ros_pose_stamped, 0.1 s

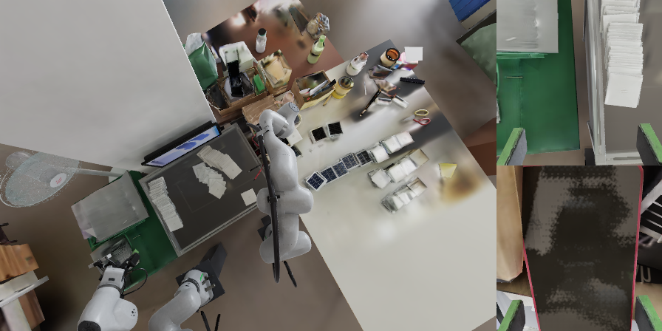R 590 -507 144, 2 51 -86, -96 -22 -16, 91. L 344 373 380, 45 1 -89, 3 -100 0, 91. Camera 319 -275 1364, 13 -7 -99, -49 -87 0
right_pose: {position: {x: 0.5899, y: -0.5073, z: 0.1442}, orientation: {x: -0.766, y: 0.585, z: 0.151, w: 0.218}}
right_gripper: {position: 0.0908}
left_pose: {position: {x: 0.3444, y: 0.3733, z: 0.3798}, orientation: {x: -0.973, y: -0.014, z: -0.232, w: 0.003}}
left_gripper: {position: 0.0908}

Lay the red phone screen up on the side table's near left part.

right_pose: {position: {x: 0.5874, y: -0.5067, z: 0.1396}, orientation: {x: -0.773, y: 0.581, z: 0.135, w: 0.216}}
